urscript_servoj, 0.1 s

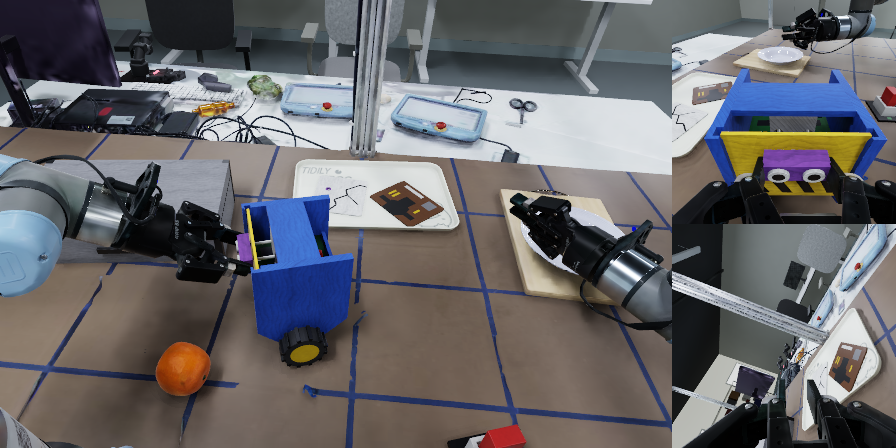R joints 61 -77 127 -47 26 -115, 584 -266 187, 82 58 -3, 19 -32 -93, 24. L joints -64 -83 -140 -57 33 104, 431 181 172, 27 -80 -54, -94 -33 0, 60. Camera -30 24 642, 76 3 -65, 7 -100 4
servoj([1.0688, -1.3467, 2.2106, -0.8175, 0.4556, -2.0080]) # right
rq_move(185) # right
servoj([-1.1229, -1.4482, -2.4463, -0.9999, 0.5680, 1.8099]) # left
rq_move(80) # left

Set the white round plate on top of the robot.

servoj([0.9464, -1.3419, 2.2771, -0.6255, 0.6982, -1.9681]) # right
rq_move(184) # right
rq_move(197) # left
